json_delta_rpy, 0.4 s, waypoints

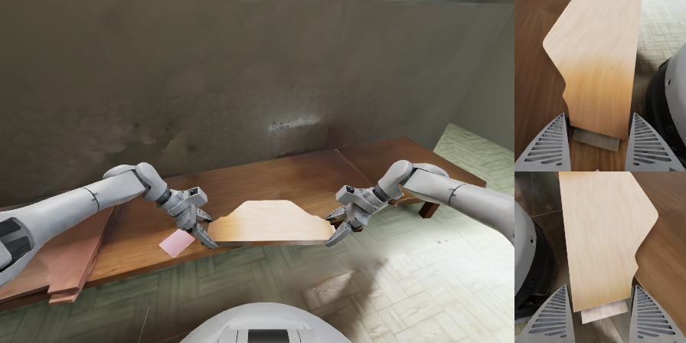R 553 -245 20, 9 49 -87, 97 -22 -3, 109. L 546 197 21, 11 -48 -87, -97 -25 2, 109. Base. Camera 42 23 675, 81 0 -59, 0 -100 0

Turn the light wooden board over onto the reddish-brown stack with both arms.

{"right": {"position": {"x": 0.2, "y": 0.9, "z": 0.5}, "rotation": {"roll": 0.0, "pitch": -0.1, "yaw": 0.1}, "grip": 0.75}, "left": {"position": {"x": -1.1, "y": 0.3, "z": -0.9}, "rotation": {"roll": -0.1, "pitch": 0.2, "yaw": 0.0}, "grip": 0.75}, "base": {"forward": -0.1, "left": 0.0, "turn_left": 0.0}}
